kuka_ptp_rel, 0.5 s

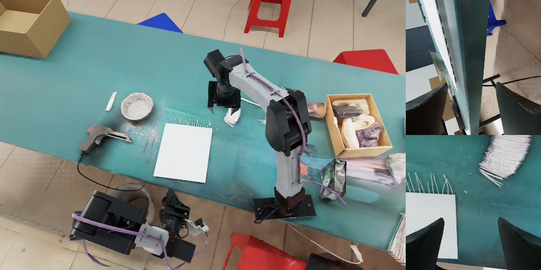R joints 27 117 101 -64 6 34, 361 -126 108, 21 -1 -98, -14 -99 -2, 67. L joints -113 113 35 -19 -65 -7, 70 84 1, 86 -31 -41, -39 15 -91, 59. Camera -145 -23 902, 46 -2 -89, -7 -100 -1

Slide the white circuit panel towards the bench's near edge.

R: PTP_REL {A1 3.69, A2 20.59, A3 25.72, A4 -6.15, A5 0.33, A6 4.18}
R: GRIP(72.5)
L: GRIP(57.8)
